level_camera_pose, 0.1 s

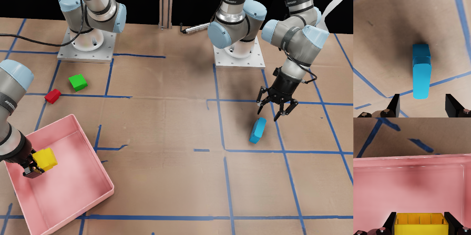R -390 722 227, 0 100 0, -54 0 84, 63. L 392 718 431, -22 87 -45, 90 0 -44, 60. Camera 825, 6 87 49, 100 -7 0
R403680307500600500446500584063 L598680358478587455590500456060

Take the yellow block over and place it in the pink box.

R396695306500600501443499582023 L599681358479587455590499457060
